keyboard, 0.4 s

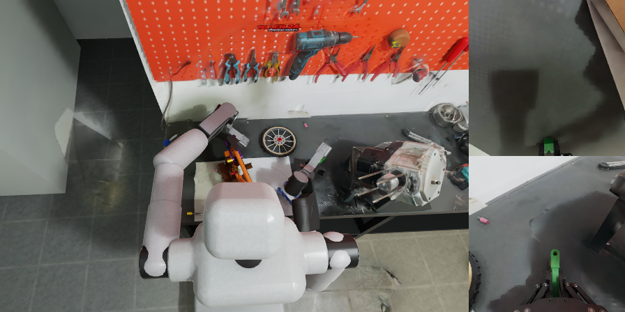R 373 1103 557, 56 57 60, 73 0 -68, 9. L -123 1136 703, -37 91 16, -40 0 -92, 13. Camera 1152, 1 88 47, 100 -1 0

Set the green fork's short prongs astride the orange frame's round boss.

R> d1 r1 x9 L> d1 s1 z13
